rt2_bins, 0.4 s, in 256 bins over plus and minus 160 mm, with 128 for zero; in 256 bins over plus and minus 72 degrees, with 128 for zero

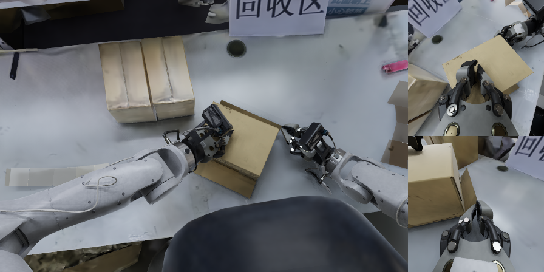R 395 -218 48, 70 67 -25, 69 -72 0, 0. L 387 -52 135, 43 -76 -49, -87 -49 -1, 0. Camera 191 34 969, 22 -3 -97, -12 -99 0

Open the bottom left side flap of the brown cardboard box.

0 136 121 133 128 128 128 255 128 128 128 128 128 128 255
